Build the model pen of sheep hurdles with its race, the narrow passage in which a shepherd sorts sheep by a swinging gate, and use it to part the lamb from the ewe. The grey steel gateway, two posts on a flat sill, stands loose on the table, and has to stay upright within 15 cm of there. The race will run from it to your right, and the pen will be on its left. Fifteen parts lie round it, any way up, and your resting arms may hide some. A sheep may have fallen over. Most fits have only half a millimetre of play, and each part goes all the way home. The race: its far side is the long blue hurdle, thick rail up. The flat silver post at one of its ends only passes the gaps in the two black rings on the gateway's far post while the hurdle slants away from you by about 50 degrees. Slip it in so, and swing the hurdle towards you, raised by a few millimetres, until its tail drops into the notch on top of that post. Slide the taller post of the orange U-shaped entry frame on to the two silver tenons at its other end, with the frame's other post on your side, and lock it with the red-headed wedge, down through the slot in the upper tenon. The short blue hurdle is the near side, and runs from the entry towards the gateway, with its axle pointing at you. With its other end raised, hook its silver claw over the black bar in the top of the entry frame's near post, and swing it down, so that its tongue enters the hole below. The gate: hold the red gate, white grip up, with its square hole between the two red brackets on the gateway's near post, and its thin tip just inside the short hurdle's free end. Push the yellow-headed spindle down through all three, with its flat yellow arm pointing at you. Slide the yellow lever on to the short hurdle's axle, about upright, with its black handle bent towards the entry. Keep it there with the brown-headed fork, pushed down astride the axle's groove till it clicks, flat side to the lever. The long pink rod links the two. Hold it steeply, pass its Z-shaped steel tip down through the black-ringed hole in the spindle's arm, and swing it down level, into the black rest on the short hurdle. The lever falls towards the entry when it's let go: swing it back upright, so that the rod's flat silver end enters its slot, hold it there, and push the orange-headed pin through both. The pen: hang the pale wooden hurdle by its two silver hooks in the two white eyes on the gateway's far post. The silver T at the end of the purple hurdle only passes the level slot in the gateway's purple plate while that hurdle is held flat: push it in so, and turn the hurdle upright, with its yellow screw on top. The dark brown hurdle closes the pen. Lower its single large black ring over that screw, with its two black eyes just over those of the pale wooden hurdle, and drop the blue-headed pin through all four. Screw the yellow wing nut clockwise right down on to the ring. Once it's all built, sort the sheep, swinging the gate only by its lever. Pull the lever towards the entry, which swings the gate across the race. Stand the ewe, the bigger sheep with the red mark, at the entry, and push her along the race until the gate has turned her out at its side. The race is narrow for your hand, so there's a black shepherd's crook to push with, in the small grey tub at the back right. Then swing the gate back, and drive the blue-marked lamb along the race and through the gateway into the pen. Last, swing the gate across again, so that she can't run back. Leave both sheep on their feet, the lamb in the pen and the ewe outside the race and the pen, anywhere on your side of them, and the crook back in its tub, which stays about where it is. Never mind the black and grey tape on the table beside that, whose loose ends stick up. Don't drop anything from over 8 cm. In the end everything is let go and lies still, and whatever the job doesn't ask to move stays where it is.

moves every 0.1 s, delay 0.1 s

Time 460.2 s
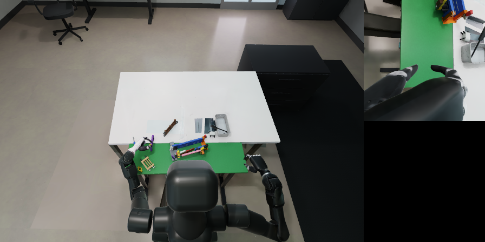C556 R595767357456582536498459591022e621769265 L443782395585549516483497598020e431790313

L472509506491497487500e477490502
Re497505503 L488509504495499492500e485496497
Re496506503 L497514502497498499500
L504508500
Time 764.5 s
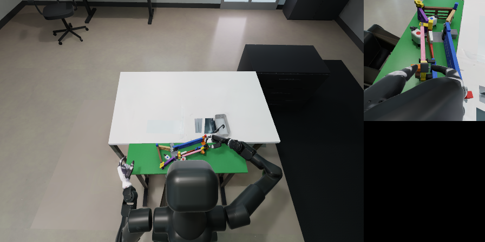C556 R540775390425563478469496595023e617737329 L415769361546459579414503551055e420795253

R496506498
R496506498
R496507498499501500500
R496506499
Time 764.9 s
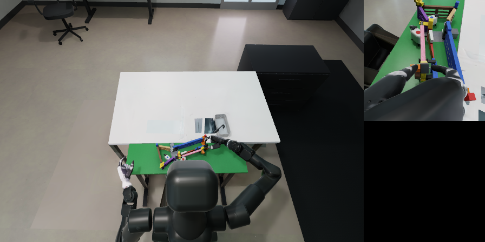C556 R539777390425563479470496595023e617738329 L415769361546459579414503551055e420795253

R496506498
R495506498
R496506498
R497504498500500500474e499497502
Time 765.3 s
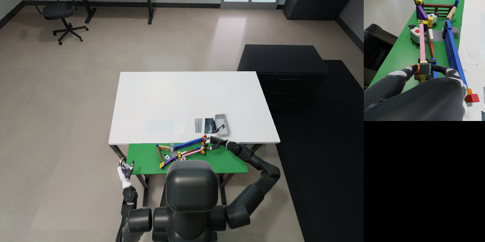C556 R538779390425563479470497595023e616739329 L415769361546459579414503551055e420795253

R499501499500500500474e500495502
R499499499499500500492
R499499500499500500492
R499499499499500501492
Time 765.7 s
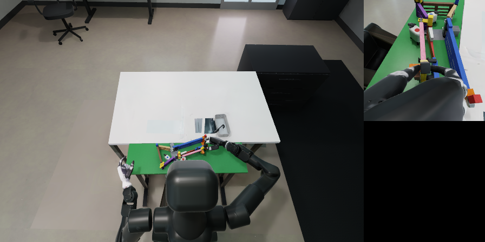C556 R538781389425563480471496596014e616739330 L415769361546459579414503551055e420795253

hold
hold
hold
hold
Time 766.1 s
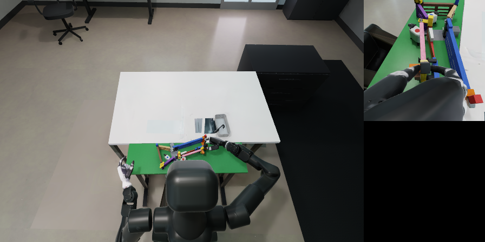C556 R537781389425562479471497596014e616739330 L415769361546459579414503551055e420795253

R501500500499499503492
R504501501497499507492
R506502502496499508492
R507503503496500508492
R507503503497500509492
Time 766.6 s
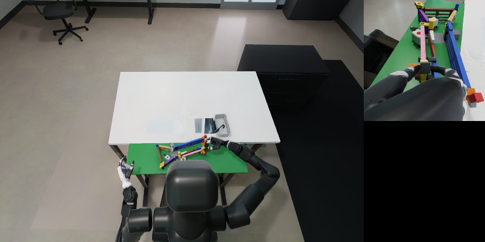C556 R539781390421557476470499595014e616740329 L415769361546459579414503551055e420795253

R507503503497500509492
R507504503496501508492
R507504504497501508492
R506503503497500509492
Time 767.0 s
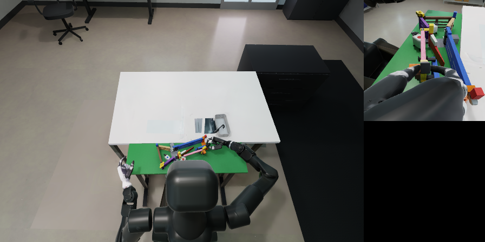C556 R542781391415545472469500595014e615744329 L415769361546459579414503551055e420795253

R506504503496500509492
R504503502498500505492e495516497
R501502502e497512496
hold
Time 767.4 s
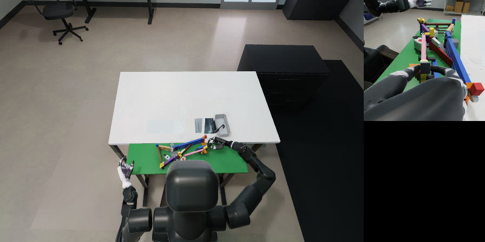C556 R544782391412536470468501595014e614748328 L415769361546459579414503551055e420795253

hold
hold
hold
R500500500500501500520
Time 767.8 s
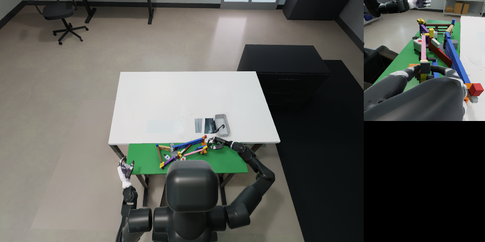C556 R543782391411536470468501595014e613750328 L415769361546459579414503551055e420795253

R501500500500501500520
R500500500500500500513
hold
hold
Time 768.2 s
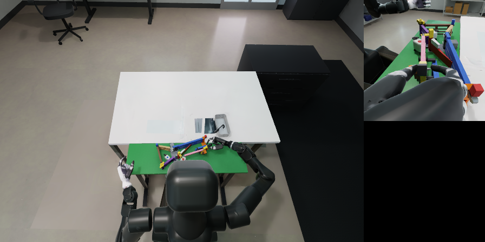C556 R543782391411536470469501595022e613750328 L415769361546459579414503551055e420795253

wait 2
R506494502
R512487504
R514483506
R515480508
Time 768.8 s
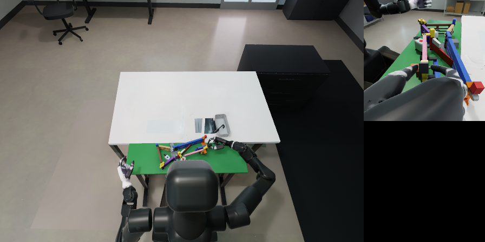C556 R545781392412536470468502595022e614749328 L415769361546459579414503551055e420795253

R509486505e502499498
R504492503e501503497
R501498501
R500504498
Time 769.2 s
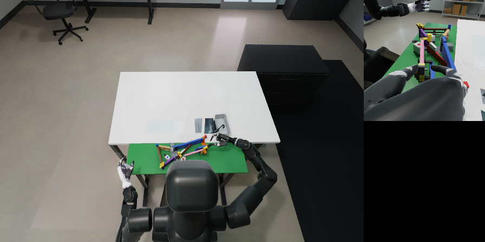C556 R549775394411536471469499595022e615747327 L415769361546459579414503551055e420795253

R499503499
hold
hold
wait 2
R499497498505501498475
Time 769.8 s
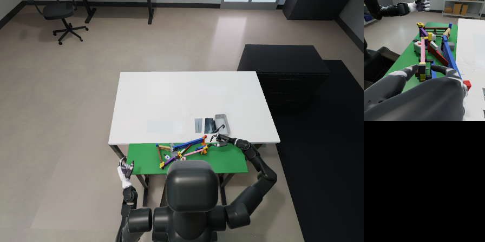C556 R549776394411536471469500595022e615747327 L415769361546459579414503551055e420795253

R499493496510501497475
R498490493513501497494
R501491493514501496500
R499492490518501495500e510506482
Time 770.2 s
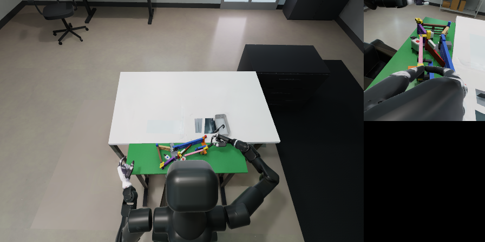C556 R548774393412542476470491595000e617747325 L415769361546459579414503551055e420795253

R498493490521502494500e510509479
R496497487523502494500
R497502485524502493500
R497504484525502493500
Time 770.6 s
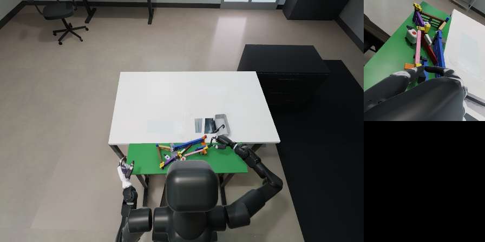C556 R546772389418556496469462587000e621749318 L415769361546459579414503551055e420795253

R497506484525502493500
R495509484524502494500
R494511484524502494500
R494515484523502494500
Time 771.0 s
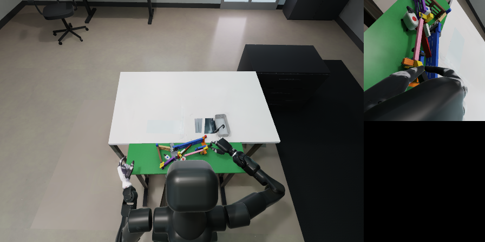C556 R545774384425562522466435568000e623754310 L415769361546459579414503551055e420795253

R493517483523502494500
R494521484523502494500
R494523484523502494500
R494526485522502495500
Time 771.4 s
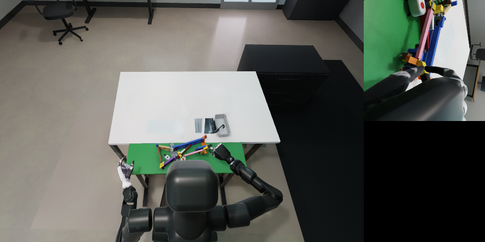C556 R543779379433557547459418540000e621762304 L415769361546459579414503551055e420795253

R495528487521502495500e483531481
R495529489516502496500e483528484
R497528491512503498500
R496517501507502499500
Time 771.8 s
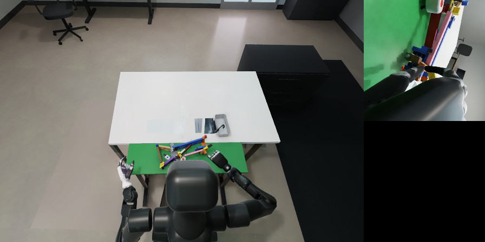C556 R542788375438546564453413516000e616772298 L415769361546459579414503551055e420795253

R494509509
R496501509
R497497505
R499497501
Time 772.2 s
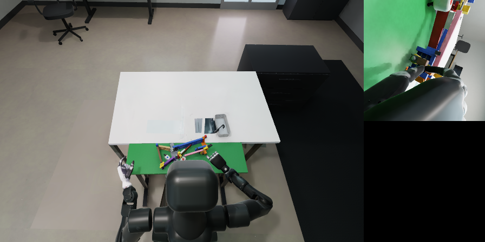C556 R541793377440544566452413515000e613775299 L415769361546459579414503551055e420795253

R499498500
R499498501
hold
hold
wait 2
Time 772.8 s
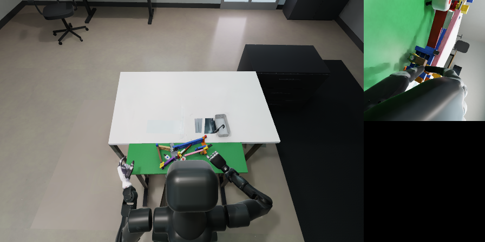C556 R540792377439544566452413514000e612775299 L415769361546459579414503551055e420795253

hold
R500500502
R499501504
R499501505
R498500505
R498500505
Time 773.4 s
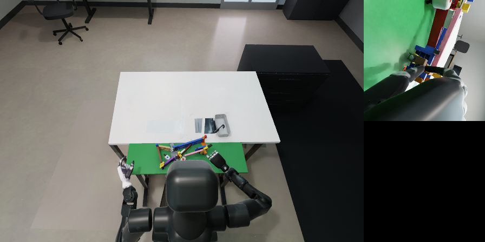C556 R540792378440544566452413514000e612775300 L415769361546459579414503551055e420795253

R498500505
R498500504
R498499503
R499500502
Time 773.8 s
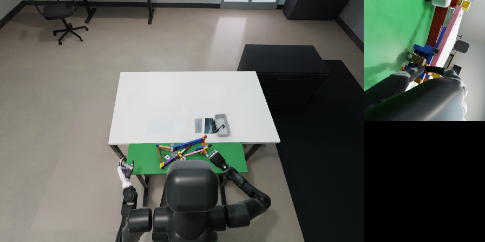C556 R539792380439544567452413513000e611776301 L415769361546459579414503551055e420795253

R499500502
R499500502
R499500502
hold
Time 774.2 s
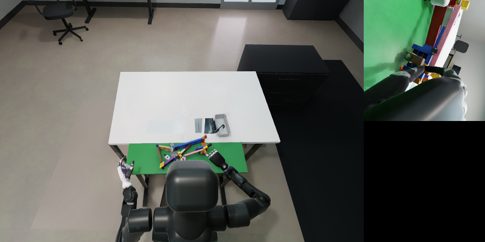C556 R539792381439543567452413513000e611776302 L415769361546459579414503551055e420795253

hold
hold
hold
hold
hold
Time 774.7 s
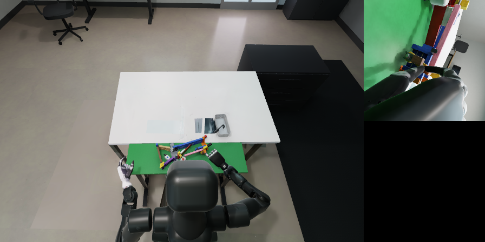C556 R539792381439543567453413513000e611776302 L415769361546459579414503551055e420795253

R503500495
R505500491
R505499489
R505501492
R505496491
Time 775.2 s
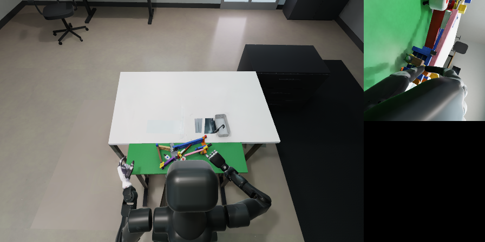C556 R539791378438543566453413513000e612775301 L415769361546459579414503551055e420795253

R506490489
R505492492
R505497497
R503500500
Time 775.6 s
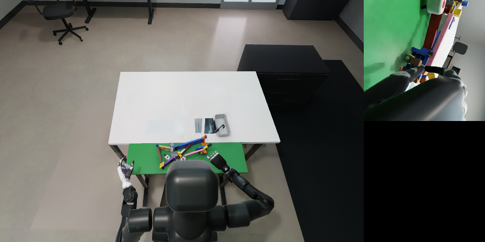C556 R540789375438543565453413513000e614774298 L415769361546459579414503551055e420795253

R502500500
R502500500
R502500500
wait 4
R501492500
R502484499
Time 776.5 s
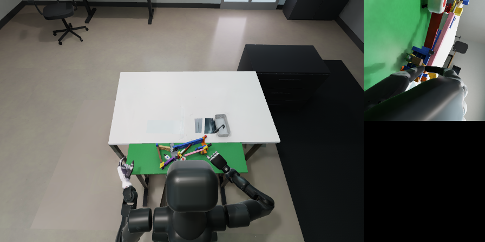C556 R540789375439543566453413513000e614774298 L415769361546459579414503551055e420795253

R519480493503506502500
R536482488506511503500
R550487480505515504500
R557489477505517505500e508499444
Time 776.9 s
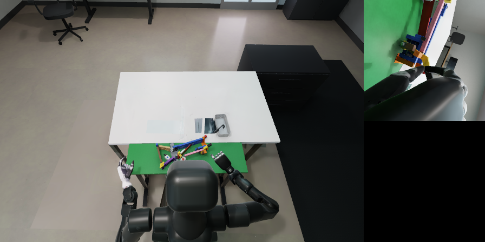C556 R549781373444537575457410513000e618771291 L415769361546459579414503551055e420795253

R559488475506517505500e502502440
R560490474505518505500
R557491473505518505500
R557489475505518505500e492500451
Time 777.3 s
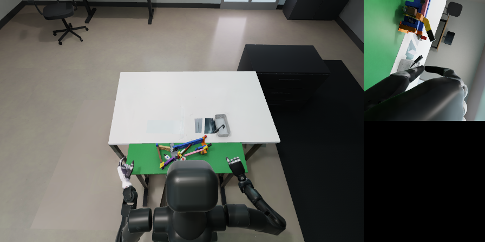C556 R572773366462525589468406512000e620770272 L415769361546459579414503551055e420795253

R550491478504515504500e488504457
R542493480504513505500
R530497485502509504500
R523497489502507503500
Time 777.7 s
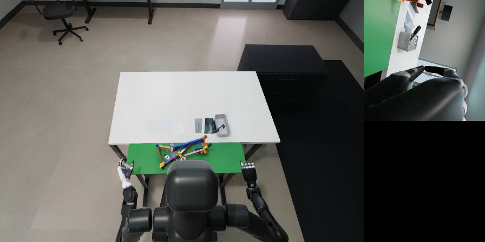C556 R591768359478516596476404511000e618770258 L415769361546459579414503551055e420795253

R513498494501504501500e487510488
R505501498e488511492
R501502499
R499503499
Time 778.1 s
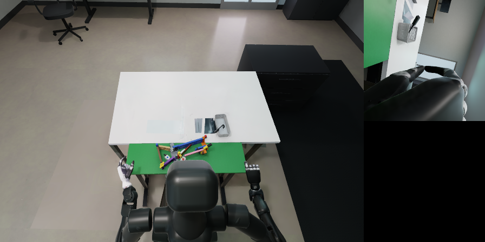C556 R596767357483514598478403510000e615772254 L415769361546459579414503551055e420795253

R499502499
R499501500
R499501500
hold
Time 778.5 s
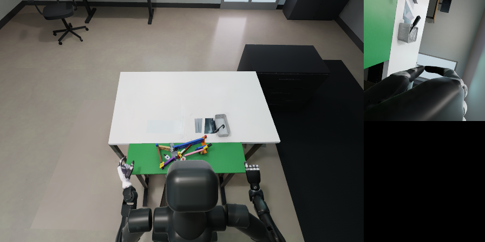C556 R596767357483514598478403511000e615772254 L415769361546459579414503551055e420795253

R499500500500500500540
R499500500500500500540
R499500500500500500540
R500500500500500500520
R500500500500500500510
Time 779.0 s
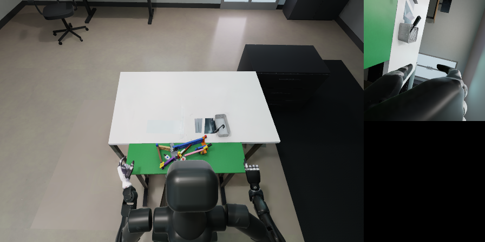C556 R596767357483515598478403511042e615772254 L415769361546459579414503551055e420795253

hold
hold
hold
hold
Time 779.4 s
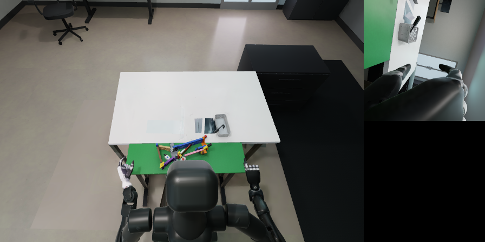C556 R596767357483515598478403511049e615772254 L415769361546459579414503551055e420795253

hold
hold
hold
hold
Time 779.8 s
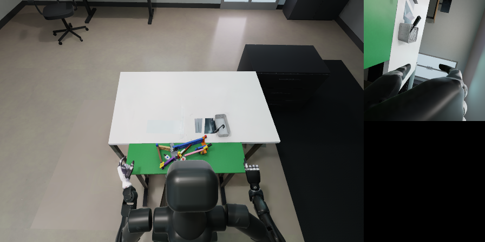C556 R596767357483515598478403511049e615772254 L415769361546459579414503551055e420795253

hold
hold
hold
hold
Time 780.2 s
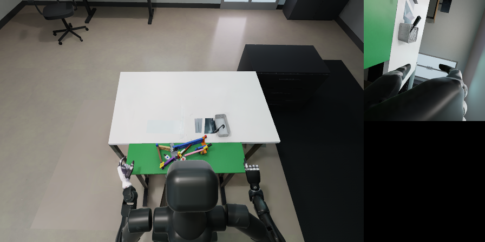C556 R596767357483515598478403511049e615772254 L415769361546459579414503551055e420795253

done
